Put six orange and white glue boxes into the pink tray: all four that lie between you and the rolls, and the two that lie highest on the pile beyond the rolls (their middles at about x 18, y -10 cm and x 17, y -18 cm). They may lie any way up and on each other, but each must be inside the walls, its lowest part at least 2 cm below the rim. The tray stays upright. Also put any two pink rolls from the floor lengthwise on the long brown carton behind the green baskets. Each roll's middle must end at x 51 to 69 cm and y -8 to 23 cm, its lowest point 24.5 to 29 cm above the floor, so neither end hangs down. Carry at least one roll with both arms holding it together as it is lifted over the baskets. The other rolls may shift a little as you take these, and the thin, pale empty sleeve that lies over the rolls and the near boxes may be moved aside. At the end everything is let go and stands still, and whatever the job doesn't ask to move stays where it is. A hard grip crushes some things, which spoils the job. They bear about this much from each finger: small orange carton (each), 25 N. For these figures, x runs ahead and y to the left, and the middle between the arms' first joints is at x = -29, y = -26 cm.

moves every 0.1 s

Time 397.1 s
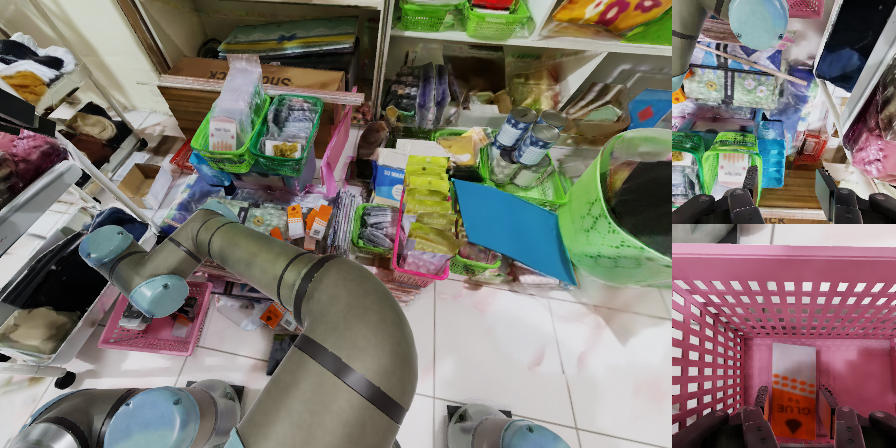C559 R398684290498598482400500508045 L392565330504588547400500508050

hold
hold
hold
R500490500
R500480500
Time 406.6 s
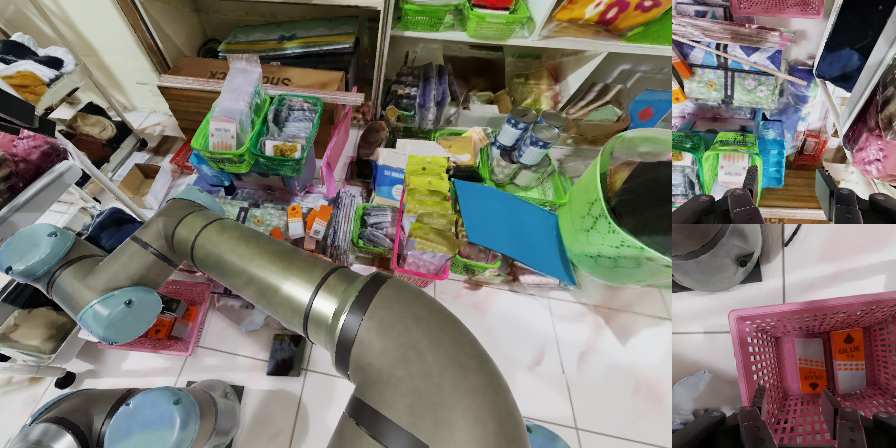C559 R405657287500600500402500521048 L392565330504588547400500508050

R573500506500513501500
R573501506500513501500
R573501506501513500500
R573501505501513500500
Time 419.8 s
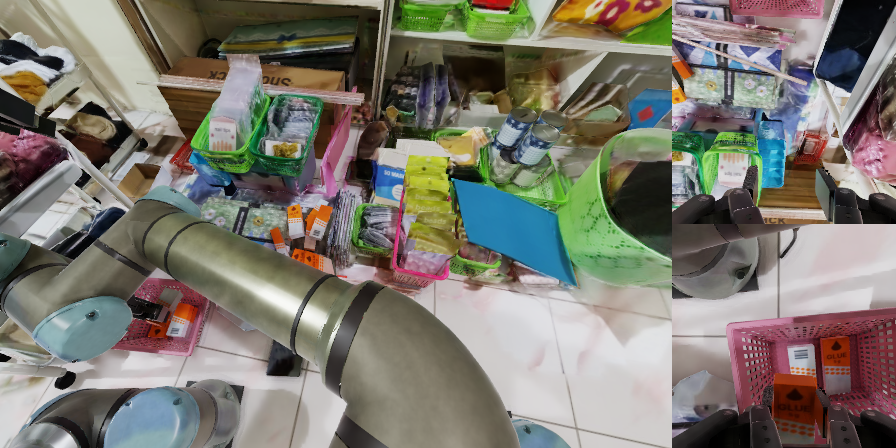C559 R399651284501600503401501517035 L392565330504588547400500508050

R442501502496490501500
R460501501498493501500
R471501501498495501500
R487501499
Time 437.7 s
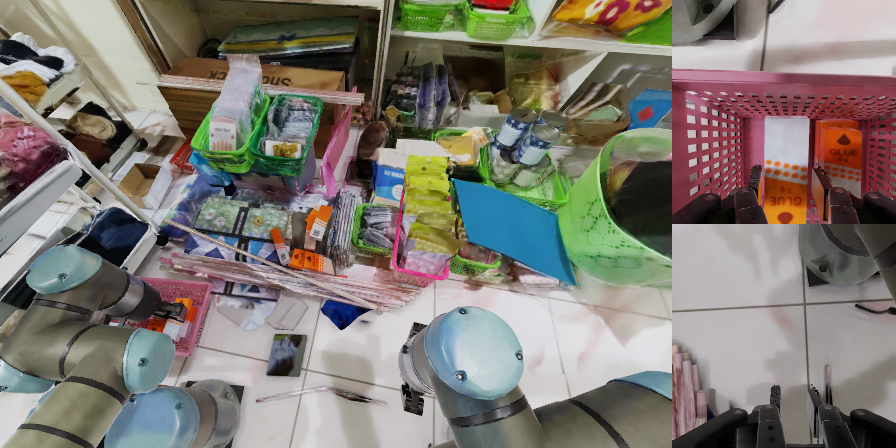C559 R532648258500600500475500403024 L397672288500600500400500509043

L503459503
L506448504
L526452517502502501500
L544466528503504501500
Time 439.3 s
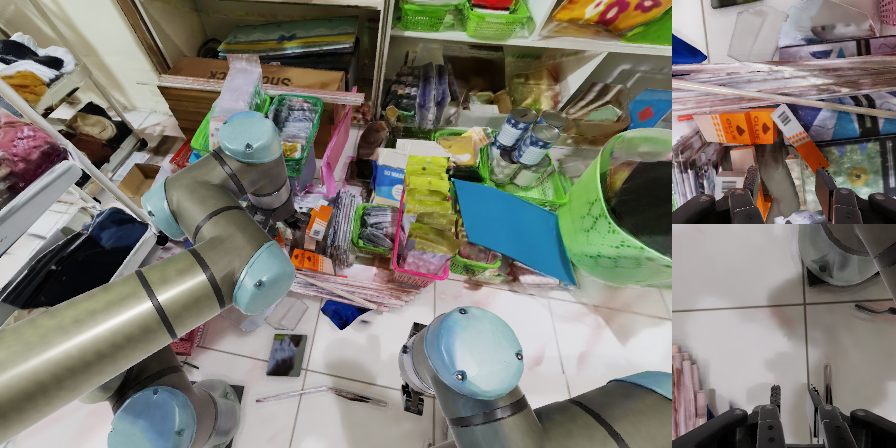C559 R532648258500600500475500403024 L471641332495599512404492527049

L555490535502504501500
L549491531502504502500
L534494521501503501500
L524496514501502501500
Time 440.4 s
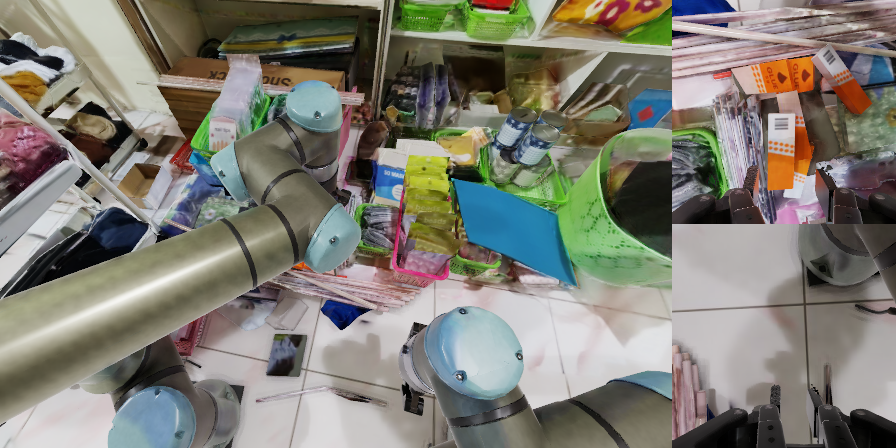C559 R532648258500600500475500403024 L489638344494599515406490531049

L499522503
L498538505
L497545506
L497541506
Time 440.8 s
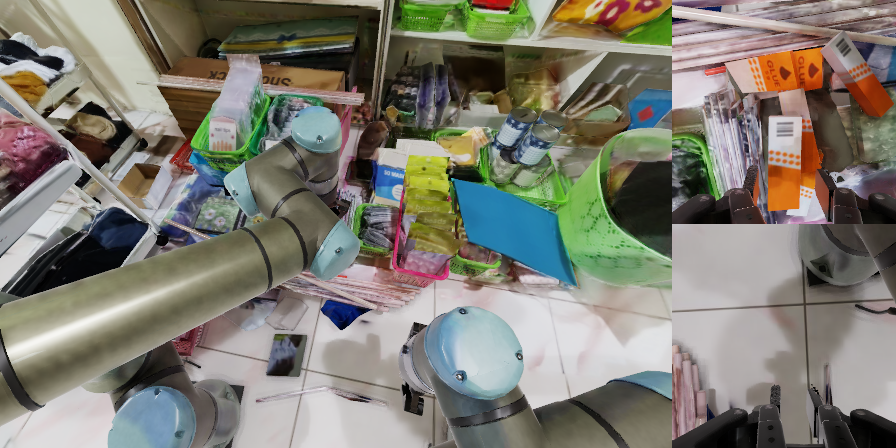C559 R532648258500600500475500403024 L488651345494599515406490531049

L497530504
L498519503
L498516502
L499510501
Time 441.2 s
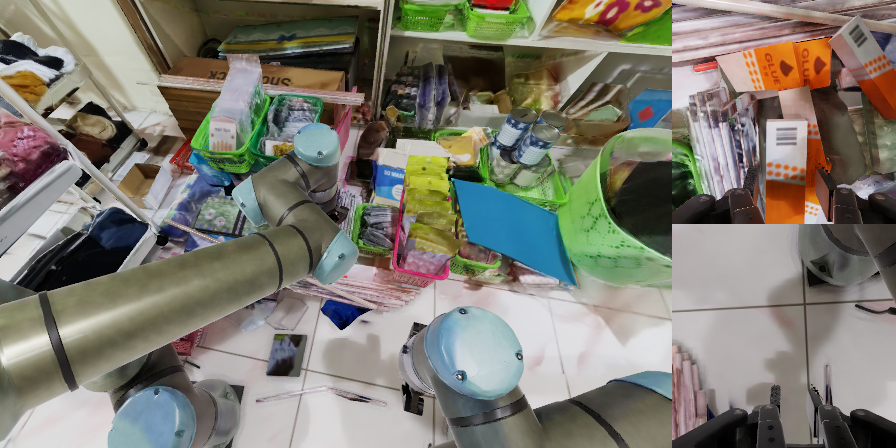C559 R532648258500600500475500403024 L488658347494599515406490531049

L499506500
L499502500501500500483
L499501500501500500483
L499501500500500500484
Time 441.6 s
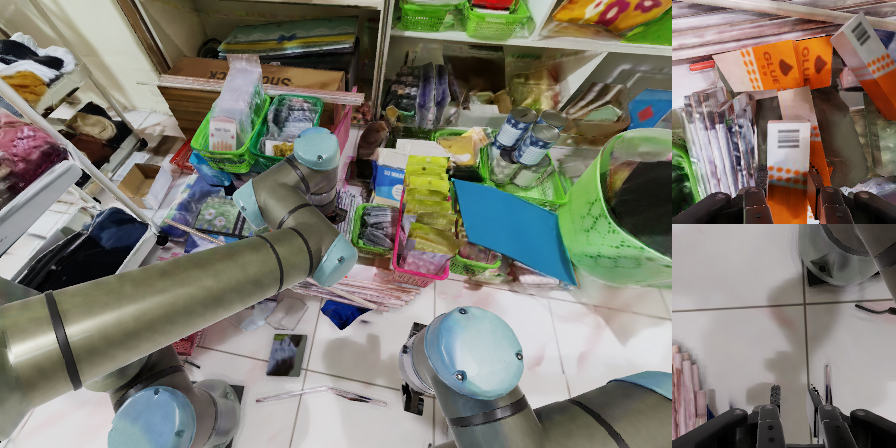C559 R532648258500600500475500403024 L487659347494599516406489531033

hold
hold
hold
hold
L500489500
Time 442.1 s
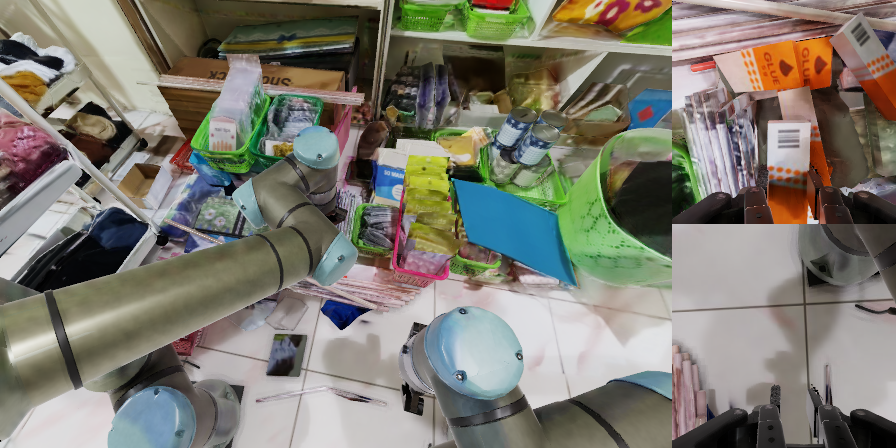C559 R532648258500600500475500403024 L487659347494599515406490531032

L500477500
L491467494
L482466489500499499500
L460476477498497499500
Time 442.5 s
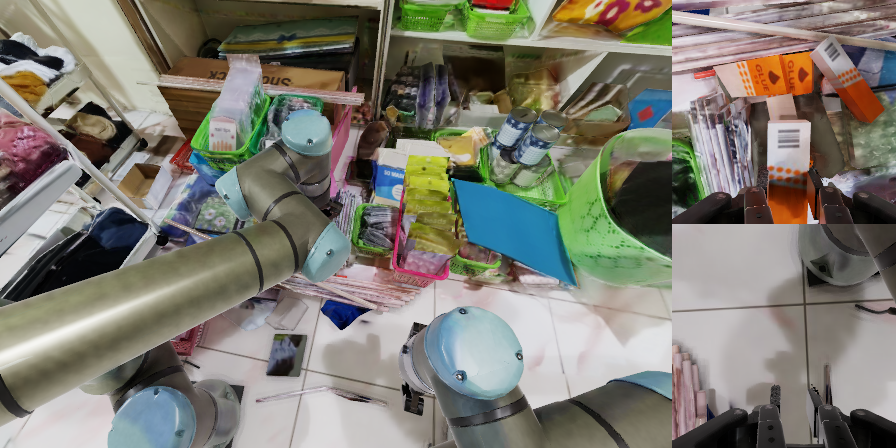C559 R532648258500600500475500403024 L483649344494599515405490530032

L445486468497495498500
L433496461497494498500
L433498461497495498500
L432501461497495499500
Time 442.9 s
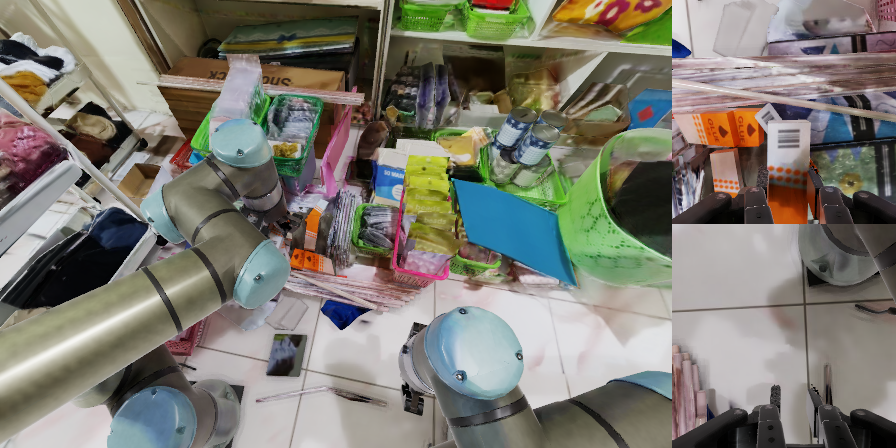C559 R532648258500600500475500403024 L460647331496599511403493524032

L432502461497496499500
L432503460498496498500
L433504460497496498500
L433504460497496498500
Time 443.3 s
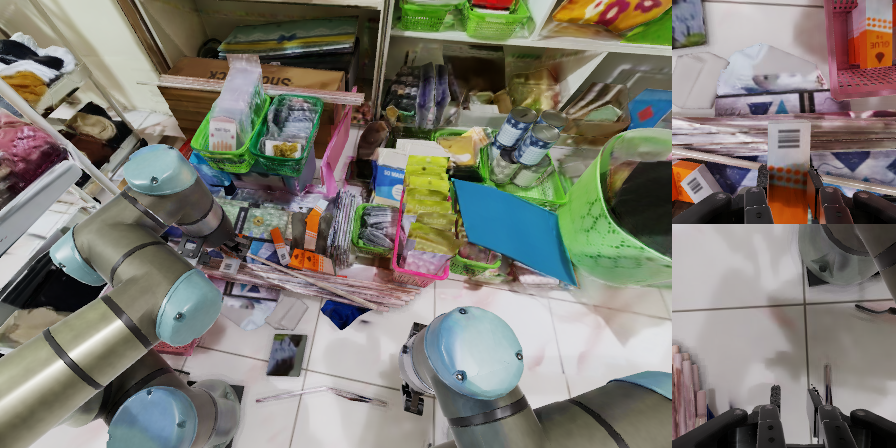C559 R532648258500600500475500403024 L435648317497600507402496519032

L433504461497496499500
L432504461498496499500
L432504460497495499500
L432504460497495498500
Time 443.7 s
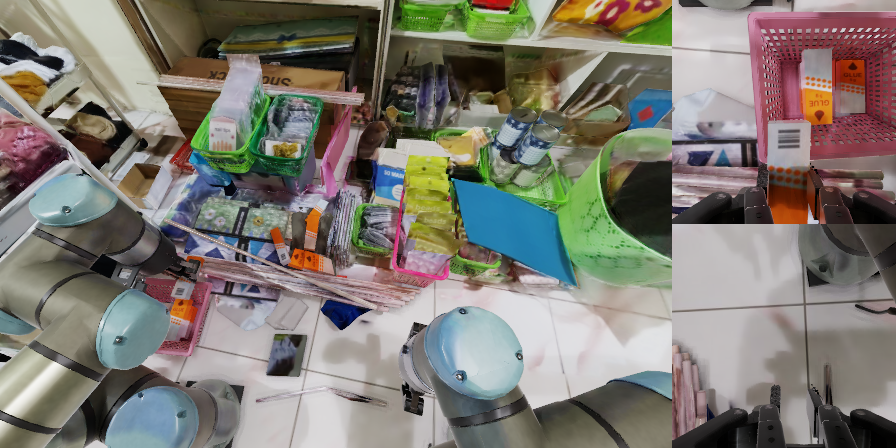C559 R532648258500600500475500403024 L413649305498600504401497515032

L433503460497496498500
L440503464498496498500
L447503468498497499500
L463503478499497499500
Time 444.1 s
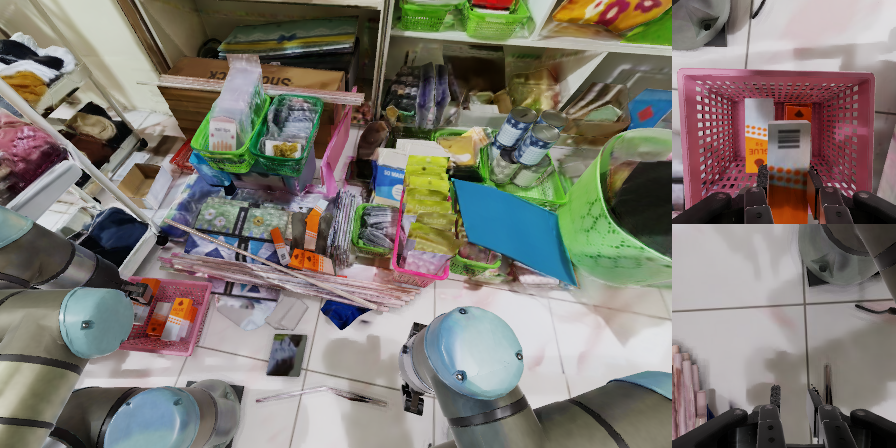C559 R532648258500600500475500403024 L388651291500600501400499509032

L474502485
L489500494
L496500498
hold
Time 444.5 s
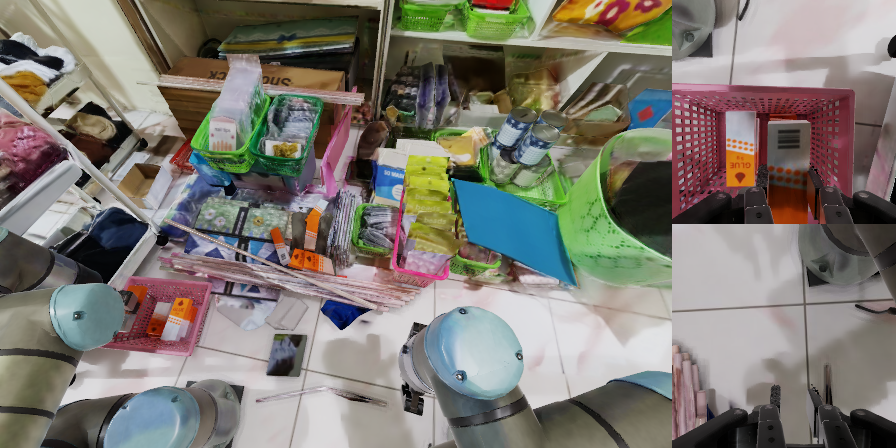C559 R532648258500600500475500403024 L384651288500600501400500508032

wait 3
L500509500
L500519500
L500536499
L500544499
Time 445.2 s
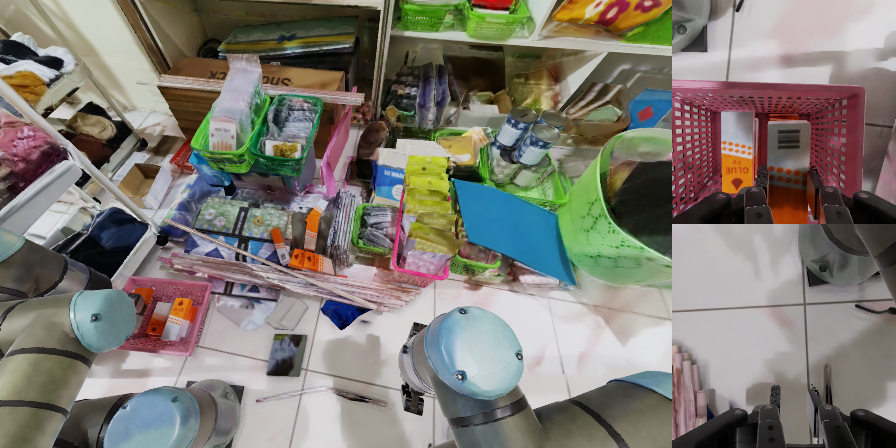C559 R532648258500600500475500403024 L384659289500600501400500508032

L500542499
L500533499
L500523500
L500519499
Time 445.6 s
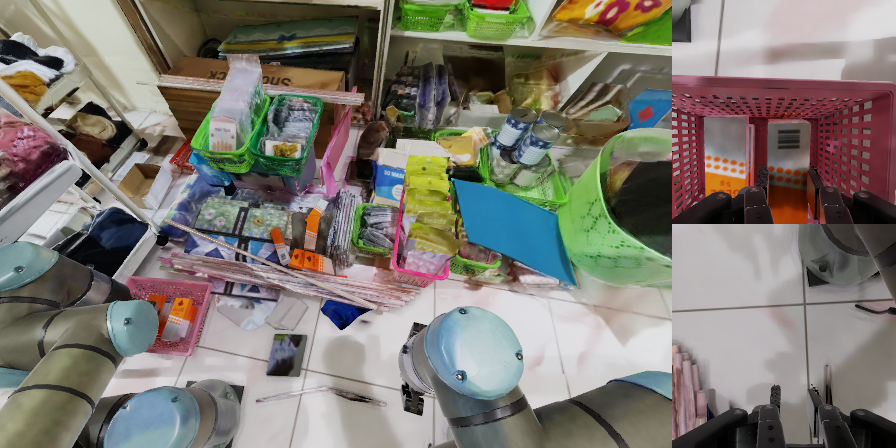C559 R532648258500600500475500403024 L384671289500600501400500508032

L500511499
L500505499
L500501499499500500508
L500500499499500500508
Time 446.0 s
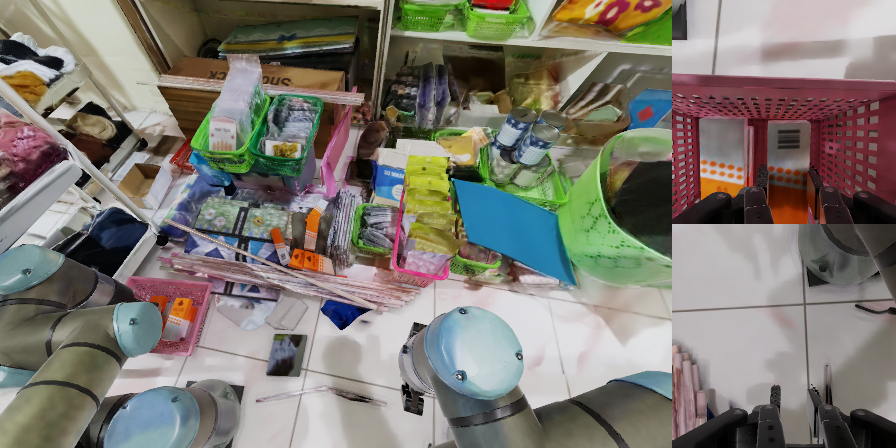C559 R532648258500600500475500403024 L384672288500600501400500508036

L500500499499500500507
hold
hold
hold
L500489500
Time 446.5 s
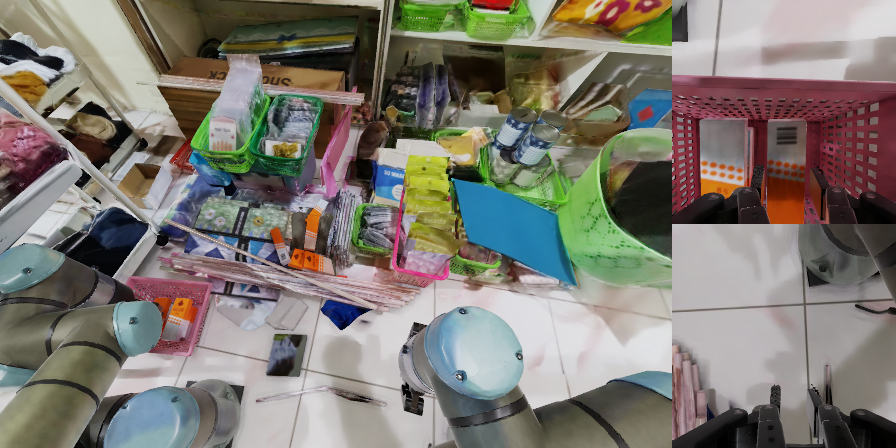C559 R532648258500600500475500403024 L384672288500600500400500508040

L500479500
L506460502501499500500
L512450503501498500500
L535454510501487500500
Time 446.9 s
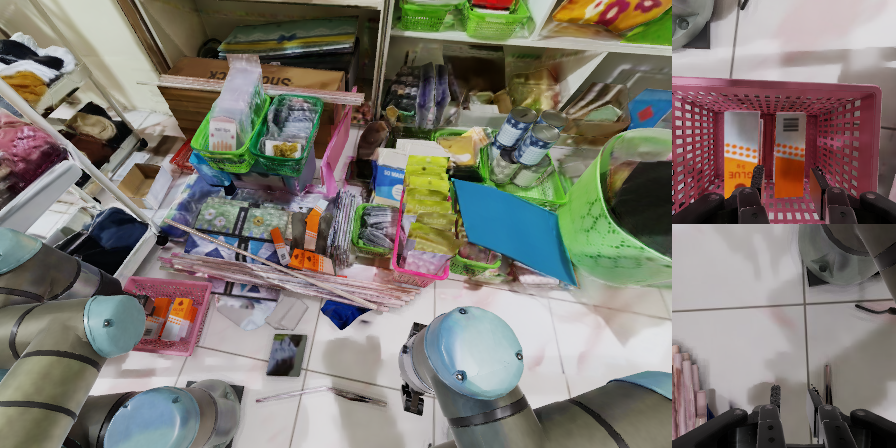C559 R532648258500600500475500403024 L387658289500600501400500506040

L554469514501478500500
L570483518501472501500
L571487518501472501500
L572492518501472501480
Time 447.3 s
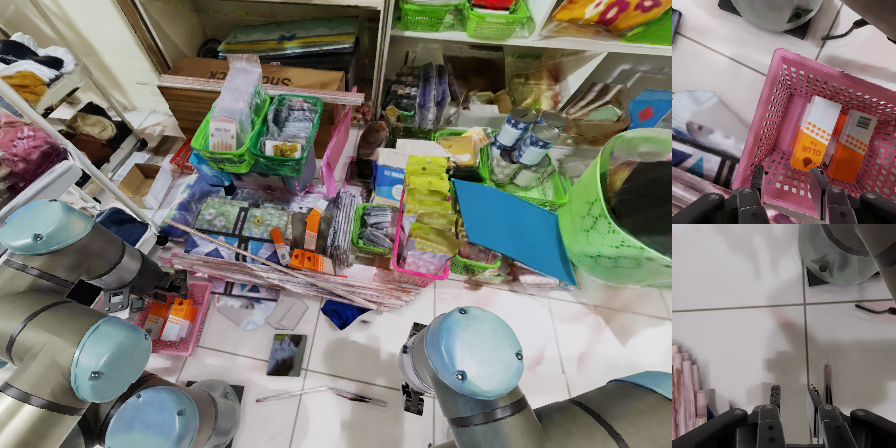C559 R532648258500600500475500403024 L411651295499600501404499473040

L571495518501472500480
L571500518501473501481
L572503519501473501500
L572506518501473501500
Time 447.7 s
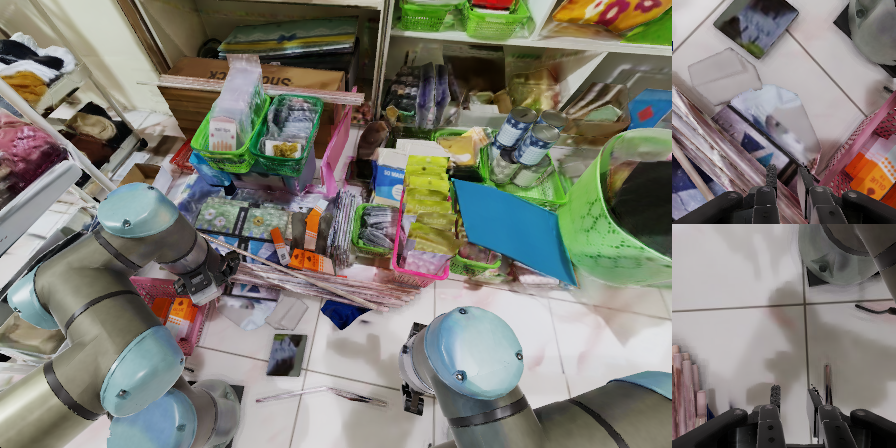C559 R532648258500600500475500403024 L437651301497600502419499441020

L572506519501472500500
L571507518501472500500
L572506518501472501500
L564506516501476501500
